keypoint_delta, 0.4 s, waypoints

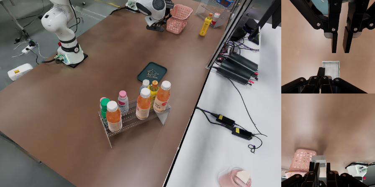R 170 630 1139, 14 70 70, -98 0 21, 16. L 214 657 1189, -7 98 -20, -98 -3 22, 1. Camera 884, 5 81 59, 100 -6 0

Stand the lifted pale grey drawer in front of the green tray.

R499500500506499498497499501 L501507495503499498494499500
